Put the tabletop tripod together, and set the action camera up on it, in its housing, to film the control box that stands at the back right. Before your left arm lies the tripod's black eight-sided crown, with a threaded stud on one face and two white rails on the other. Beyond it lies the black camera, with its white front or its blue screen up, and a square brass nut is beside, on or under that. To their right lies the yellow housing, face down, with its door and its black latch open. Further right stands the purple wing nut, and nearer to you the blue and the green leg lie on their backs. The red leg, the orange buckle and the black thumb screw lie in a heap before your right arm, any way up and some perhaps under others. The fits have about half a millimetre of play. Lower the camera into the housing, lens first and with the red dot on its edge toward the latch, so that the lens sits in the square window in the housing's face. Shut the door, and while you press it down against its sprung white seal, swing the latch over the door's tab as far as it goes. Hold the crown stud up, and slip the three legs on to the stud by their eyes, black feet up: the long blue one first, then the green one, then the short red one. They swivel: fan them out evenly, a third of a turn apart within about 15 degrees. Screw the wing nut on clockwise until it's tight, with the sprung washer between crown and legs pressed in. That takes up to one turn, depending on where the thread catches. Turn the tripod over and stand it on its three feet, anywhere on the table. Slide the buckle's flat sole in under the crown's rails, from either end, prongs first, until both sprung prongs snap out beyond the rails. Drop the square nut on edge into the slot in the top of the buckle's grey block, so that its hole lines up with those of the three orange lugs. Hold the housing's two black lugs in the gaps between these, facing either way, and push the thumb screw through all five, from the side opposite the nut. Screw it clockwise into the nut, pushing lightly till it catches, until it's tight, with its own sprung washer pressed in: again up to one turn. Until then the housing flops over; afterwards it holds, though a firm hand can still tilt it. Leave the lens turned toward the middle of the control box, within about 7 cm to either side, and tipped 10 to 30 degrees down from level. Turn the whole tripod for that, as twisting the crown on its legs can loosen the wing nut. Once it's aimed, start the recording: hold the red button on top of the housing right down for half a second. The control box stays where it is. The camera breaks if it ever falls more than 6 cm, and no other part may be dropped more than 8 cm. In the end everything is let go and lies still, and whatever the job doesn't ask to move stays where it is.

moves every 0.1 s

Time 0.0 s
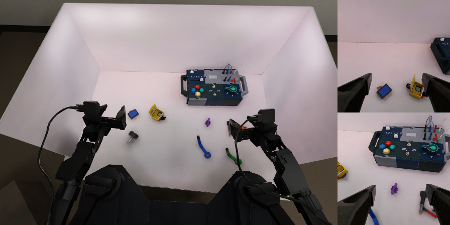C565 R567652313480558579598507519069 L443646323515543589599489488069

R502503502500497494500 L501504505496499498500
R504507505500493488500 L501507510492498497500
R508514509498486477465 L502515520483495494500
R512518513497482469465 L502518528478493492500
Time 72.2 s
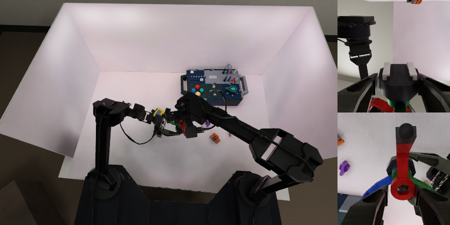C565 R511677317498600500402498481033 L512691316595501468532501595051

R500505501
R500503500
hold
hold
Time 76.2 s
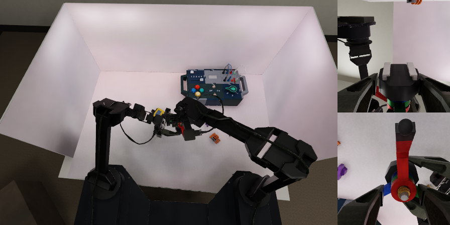C565 R511683317499600500402499482045 L512691316595502468532501595051

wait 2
R499492500
R499484500
R498470503501503501500
R496457507502505502500
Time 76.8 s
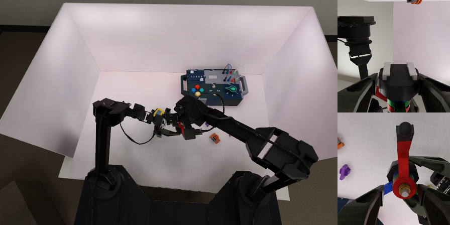C565 R511679317500600499401500483045 L512691316595501468532501595051

R493461516504518505522
R490471524505530506522
R490481530505539507513
R492489533504543507500
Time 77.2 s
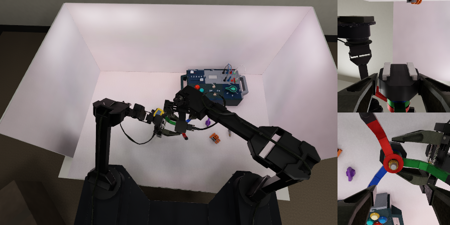C565 R509671324496600504403495522067 L512691316595501468532501595051

R494495532503544507500
R496496532502544508500
R497497530501544508500
R499497529501544508500
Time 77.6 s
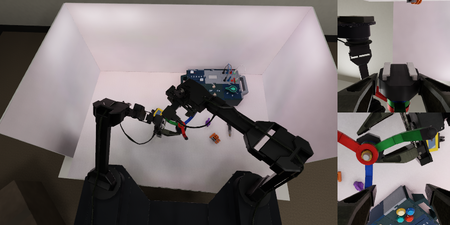C565 R509671334492599509430488571068 L512691316595501468532501595051

R500498527501544508500
R501498527501544509500
R503499526500544509500
R504500525499545509500
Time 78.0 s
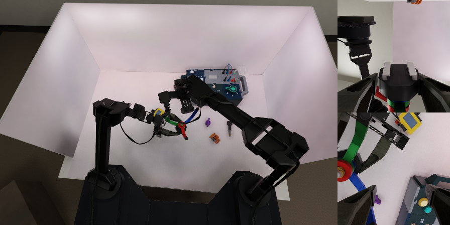C565 R510673342490599513481485597068 L512691316595501468532501595051

R506500524499545509500
R507501522499544509500
R508502520498544509500
R510503519498544509500
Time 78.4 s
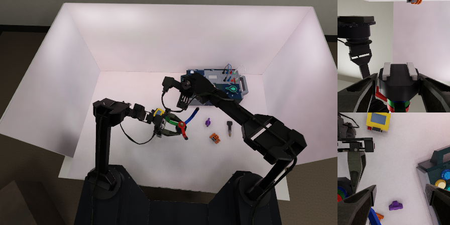C565 R514675348489598516538489592068 L512691316595501468532501595051

R512505517498544508500
R513506515497544508500
R516509512496544508500
R517510509496544508500
